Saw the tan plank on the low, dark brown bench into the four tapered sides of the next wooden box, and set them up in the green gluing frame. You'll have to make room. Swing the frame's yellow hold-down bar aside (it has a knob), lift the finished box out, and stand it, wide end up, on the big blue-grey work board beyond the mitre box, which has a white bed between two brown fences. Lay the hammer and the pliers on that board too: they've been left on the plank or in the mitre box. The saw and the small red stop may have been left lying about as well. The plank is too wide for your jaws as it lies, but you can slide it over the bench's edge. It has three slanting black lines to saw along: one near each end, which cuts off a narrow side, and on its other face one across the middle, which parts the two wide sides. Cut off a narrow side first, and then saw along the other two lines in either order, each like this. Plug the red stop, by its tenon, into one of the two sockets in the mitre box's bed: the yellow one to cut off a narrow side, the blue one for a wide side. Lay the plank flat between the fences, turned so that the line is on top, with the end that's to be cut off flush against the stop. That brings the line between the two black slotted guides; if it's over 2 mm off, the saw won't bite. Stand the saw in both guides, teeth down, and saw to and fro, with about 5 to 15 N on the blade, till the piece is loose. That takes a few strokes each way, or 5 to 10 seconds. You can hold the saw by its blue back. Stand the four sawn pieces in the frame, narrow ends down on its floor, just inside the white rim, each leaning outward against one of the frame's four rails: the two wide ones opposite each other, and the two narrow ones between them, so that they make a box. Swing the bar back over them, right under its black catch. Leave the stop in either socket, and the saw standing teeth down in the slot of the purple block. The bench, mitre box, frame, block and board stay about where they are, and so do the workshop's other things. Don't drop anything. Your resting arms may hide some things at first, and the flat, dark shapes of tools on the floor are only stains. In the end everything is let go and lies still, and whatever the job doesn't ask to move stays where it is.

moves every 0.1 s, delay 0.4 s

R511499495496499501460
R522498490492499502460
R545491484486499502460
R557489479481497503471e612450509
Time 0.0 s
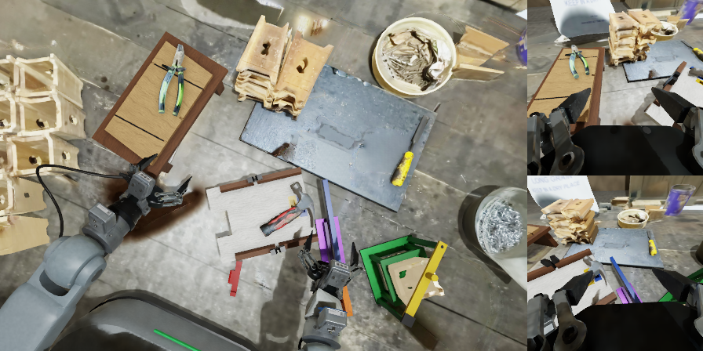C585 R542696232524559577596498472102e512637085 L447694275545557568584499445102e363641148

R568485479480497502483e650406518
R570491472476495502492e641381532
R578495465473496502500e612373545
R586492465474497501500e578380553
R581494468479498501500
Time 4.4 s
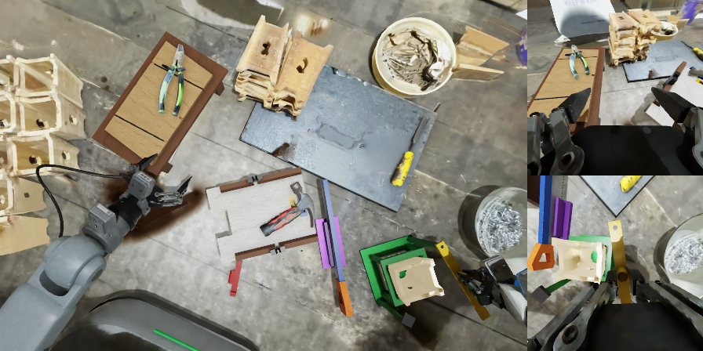C585 R623701208491599512589502545018e581563155 L447694275545557568584499445102e363641148

R501501499500500500505
hold
hold
hold
hold
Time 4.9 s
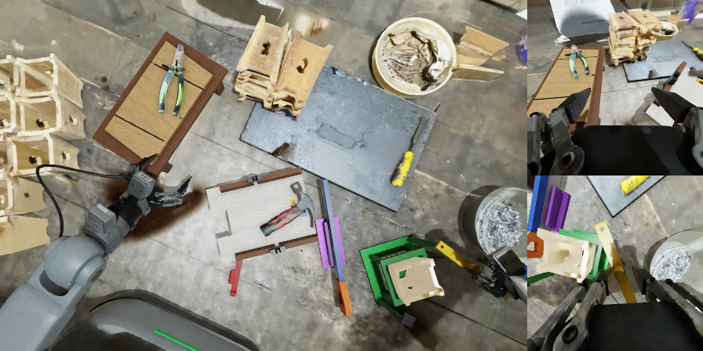C585 R629700212492599512583500556039e579568161 L447694275545557568584499445102e363641148

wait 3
R499484500
R499468500
R482474492505504501500
R461492481509508501500
R439510467511511504500
R428517469513511506500e503503411
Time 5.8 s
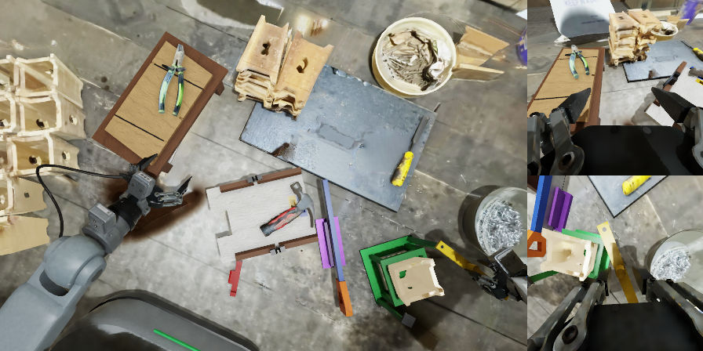C585 R629697212492599511583501556039e580566158 L447694275545557568584499445102e363641148

R427522469513511506500e497518412
R429523472514511506500
R444517481511507505500
R459513485508505504500
R480506495504503502500
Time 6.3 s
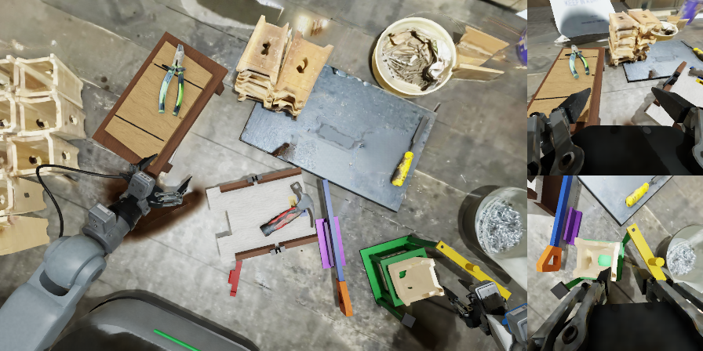C585 R610697199495595530592493540039e582557128 L447694275545557568584499445102e363641148

R490504496
R498500500
hold
hold
hold
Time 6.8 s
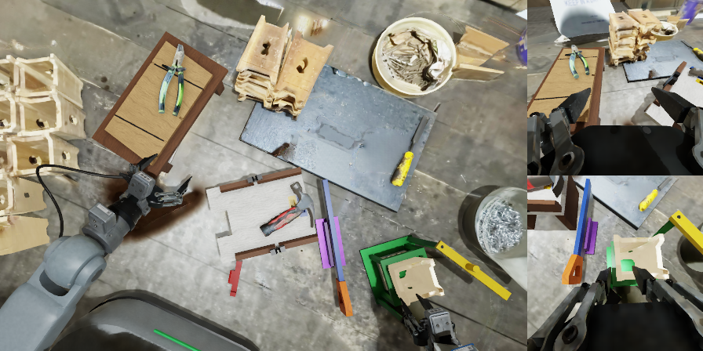C585 R591704191494590544596493528039e578564107 L447694275545557568584499445102e363641148

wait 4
R499509505
R499517510
R499523508
R501525505
R501524507
R501523508
R501514504499499499461
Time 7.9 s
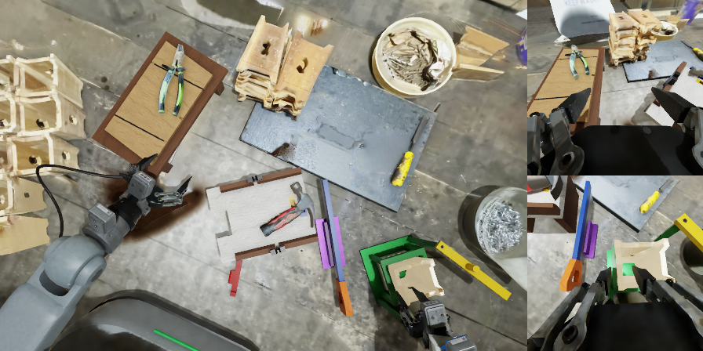C585 R589707195493589545596493528039e581563116 L447694275545557568584499445102e363641148

R502505500500499499461e500504501
R502501499500500499472e500502495
R502501498500501500491
R500501498499500500494
R500502497499500500494
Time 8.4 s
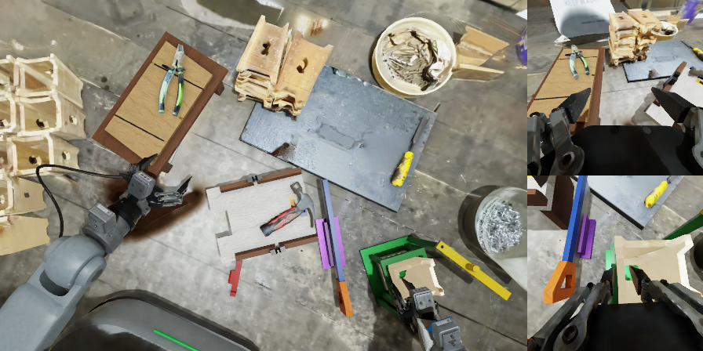C585 R589716199493589544595493529019e583566130 L447694275545557568584499445102e363641148

R500502497499500500494
R500501498
R500501498
R500502497
R500502497
R500502498
R500502498
R500501498
R500501498
R500502498
R500502497
R500501498
R500502498
R500502498
R500489498
R500477498
R500461501
R499452504
R499445507
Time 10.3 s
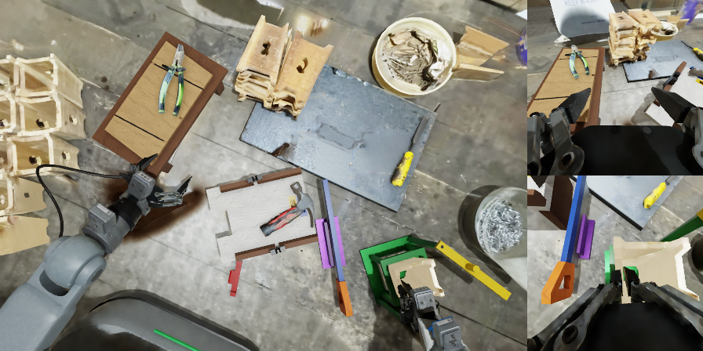C585 R589716199494590544595493529007e582566127 L447694275545557568584499445102e363641148

R498443507e472527426
R491454525503505501494
R487464542503508500494
R478481555501507499494
R475493560500509499494
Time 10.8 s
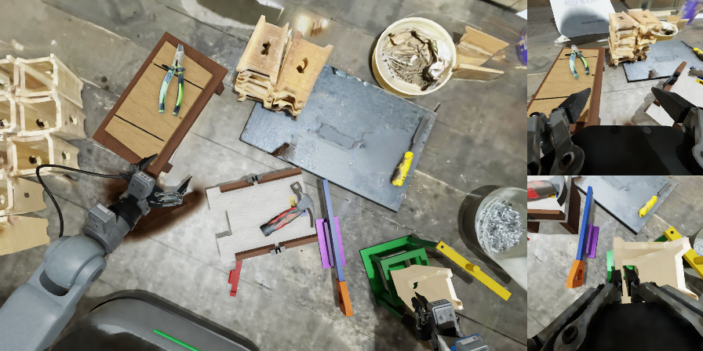C585 R590696196494591541595493530007e578564106 L447694275545557568584499445102e363641148

R478505560499510499494
R483512558499510500494e511494577
R495518561499510499494e505508573
R503522563500512499494
R506523564501512499494
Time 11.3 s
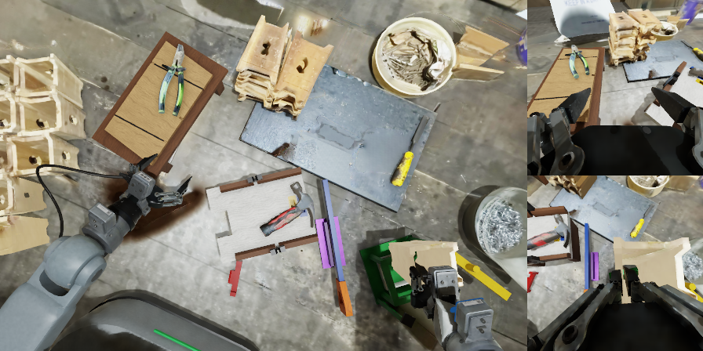C585 R582684219501590544599493512007e580561116 L447694275545557568584499445102e363641148

R508523563501512499494
R509523564501512498494
R509523566502512498494
R509522566502513499494e475539552
R511522565501513499494e469543549
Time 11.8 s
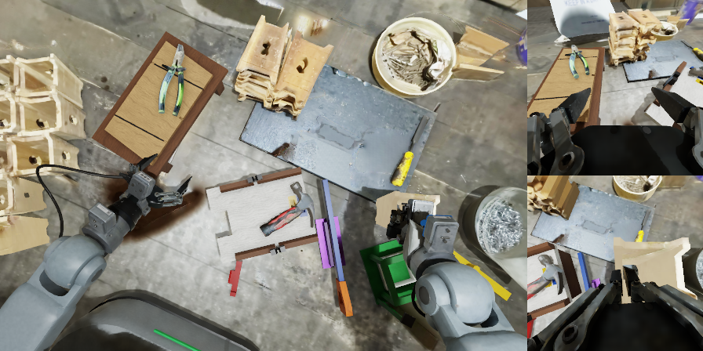C585 R579694250509590542599494492007e581564153 L447694275545557568584499445102e363641148

R510517550501511499494
R509512537501508498494
R510506517500505499494
R507501506
R505499500
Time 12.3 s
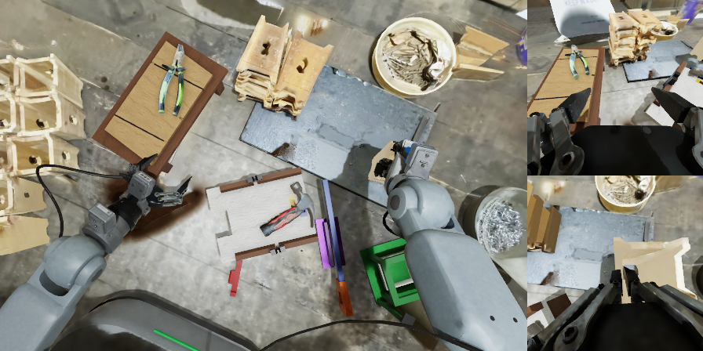C585 R580706281518590540596494472007e570579180 L447694275545557568584499445102e363641148

R502500501
R501500501
hold
hold
hold
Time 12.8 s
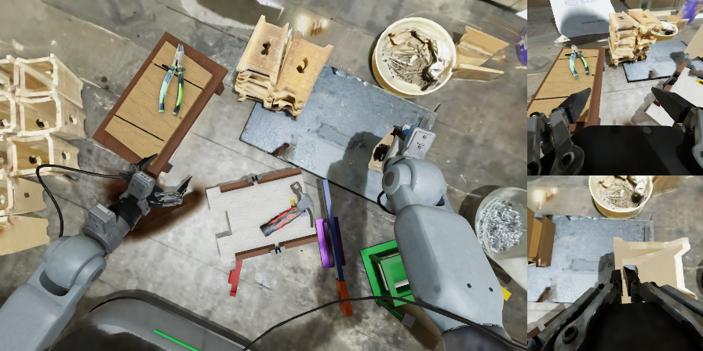C585 R582708288521590539594493466007e564585187 L447694275545557568584499445102e363641148

R501506501
R501512501
R501516501
R501516501
R503509501501500499534
R503503500501500499534
R501500500500500499528
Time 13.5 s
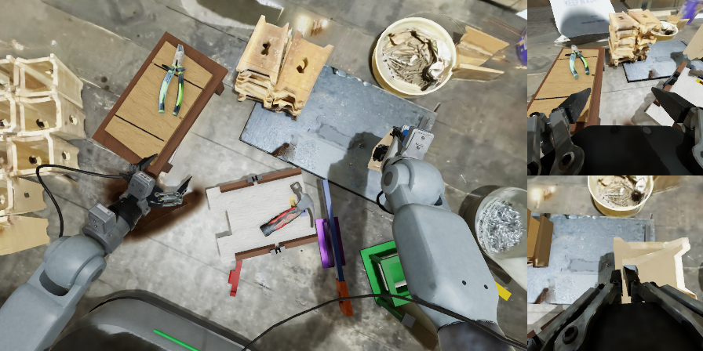C585 R582711288521590539594493466007e563587187 L447694275545557568584499445102e363641148

R500501499500500500510
hold
hold
hold
hold
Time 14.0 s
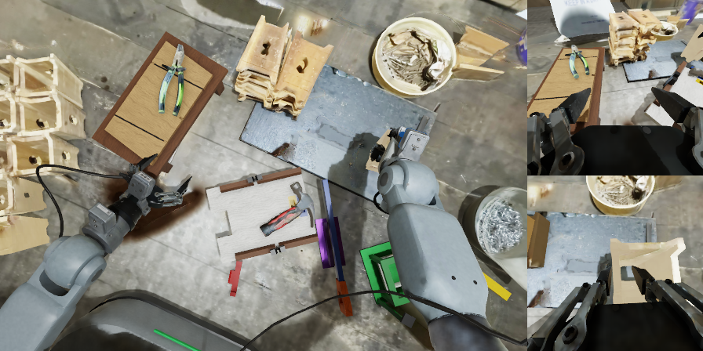C585 R583714288521589539594492466038e562589188 L447694275545557568584499445102e363641148

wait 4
R498491496
R496483492
R493471490
R489464489
R473473482501504500500
R459486476502508500500
R442501470502510501500
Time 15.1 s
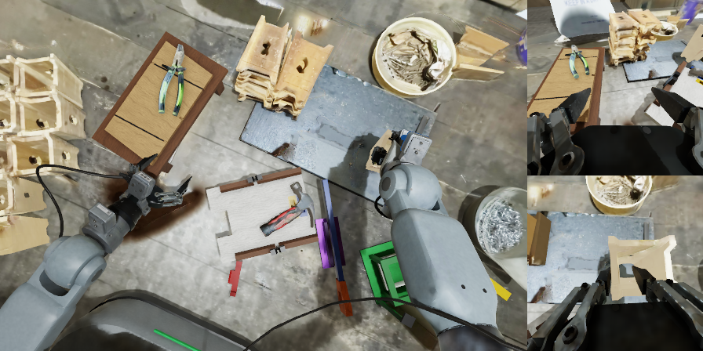C585 R583710285522590539594492466039e565586185 L447694275545557568584499445102e363641148

R441506468502512501500
R438510465502512502500e500523493
R440509465502512501500e497527495
R440509465503513501500
R440508466503513501500
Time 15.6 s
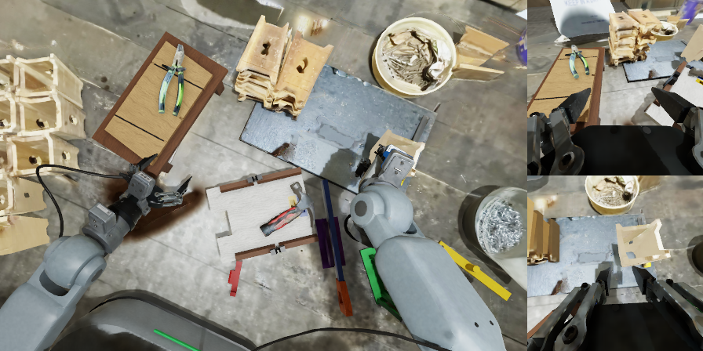C585 R569701274529588538587492452039e571581178 L447694275545557568584499445102e363641148

R439509466503512501513
R442508467504512501513
R442509466504513500509e475533514
R443509465503513500500e471535515
R453508472502510501500
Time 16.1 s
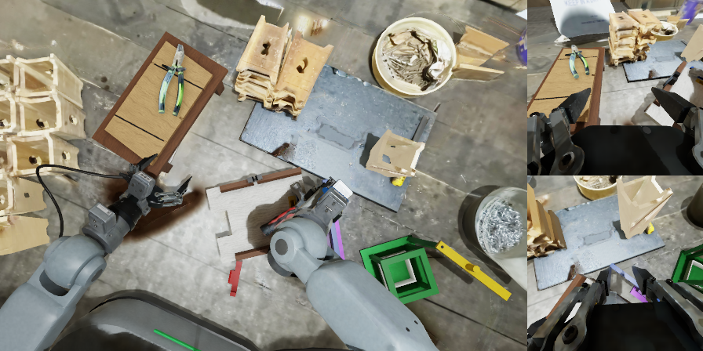C585 R542705257539585534572495431041e567593179 L447694275545557568584499445102e363641148

R467505481502506501500
R486502491501503500500
R493502495
hold
hold
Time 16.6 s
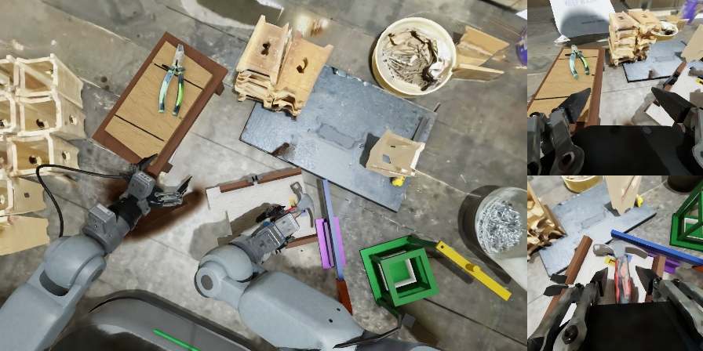C585 R517709242547583531555500417051e556606186 L447694275545557568584499445102e363641148

hold
R506507503500498500500
R512514506500496500500
R517519505500497499500
R516520506
R513520506e500516486
R514519506e500517485
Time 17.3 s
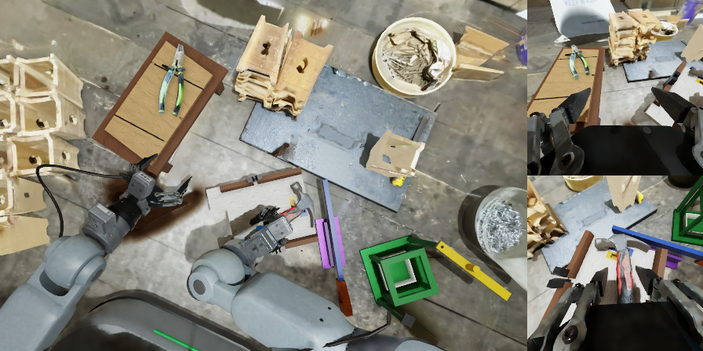C585 R515711242546583532556501417051e554608186 L447694275545557568584499445102e363641148

R508512503499500500460
R504504502499500500460
R501500501500500500460
R501500501500500500468
R501500501500500500468
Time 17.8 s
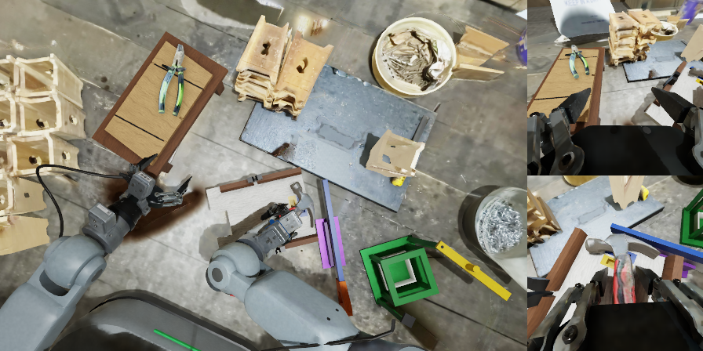C585 R521720245546583533558500419046e555613181 L447694275545557568584499445102e363641148

R501500501500500500468
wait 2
R501487501
R501474501
R504470509501498500490
R505474517501495501490e512488495
R518485530501491501490e513489492
